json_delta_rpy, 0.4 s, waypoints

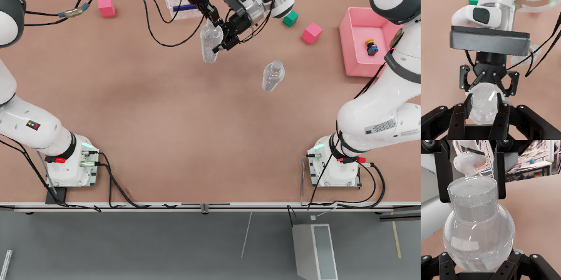R 387 -24 202, -49 80 -35, 87 43 -24, 74. L 417 -32 300, 0 -41 -91, -81 -54 24, 43. Camera -296 -15 1035, 33 -1 -94, 0 -100 1

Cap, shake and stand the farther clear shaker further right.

{"right": {"position": {"x": 25.3, "y": 15.2, "z": -4.4}, "rotation": {"roll": 7.2, "pitch": -12.2, "yaw": -0.8}, "grip": 0.37}, "left": {"position": {"x": -1.9, "y": 14.6, "z": -1.4}, "rotation": {"roll": 7.5, "pitch": -12.2, "yaw": 2.3}, "grip": 0.11}}
